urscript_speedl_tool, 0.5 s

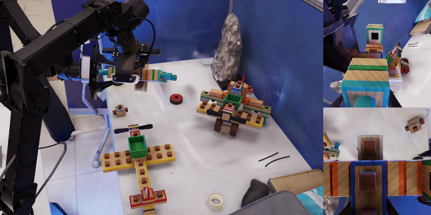R -68 468 789, 21 86 47, -96 10 25, 31. L -131 499 787, 99 -5 -15, -5 79 -61, 44. Camera 740, 0 63 78, 100 0 0

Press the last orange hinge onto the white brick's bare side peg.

speedl(in_tool([0.002, 0.003, 0.001, -0.02, 0.01, 0.00]), a=5) # right
rq_move(255) # right
speedl(in_tool([-0.002, 0.001, -0.051, 0.00, 0.00, 0.00]), a=5) # left
rq_move(123) # left
